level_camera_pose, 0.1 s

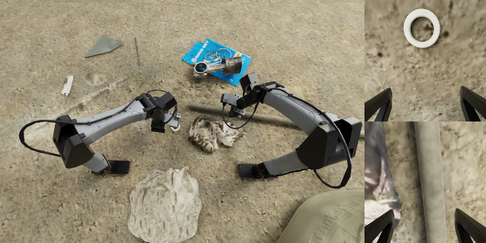R 264 647 270, -27 96 6, 27 1 96, 73. L -117 645 194, 3 100 3, -14 4 -99, 84. Camera 722, -1 96 30, 100 1 0
R566662318473596506527501596073 L471661298503600503486504401084

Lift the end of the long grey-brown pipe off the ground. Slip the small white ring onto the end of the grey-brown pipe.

R571660317468595506522502598075 L478664299502600502472503404084
